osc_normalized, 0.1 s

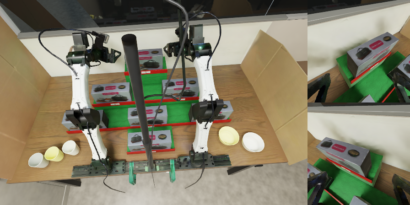R 515 -155 419, 72 49 -48, 46 -87 -20, 92. L 513 166 419, 69 -57 -44, -59 -80 12, 91. Camera -188 -26 972, 54 -1 -84, -6 -100 -3

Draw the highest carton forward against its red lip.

done
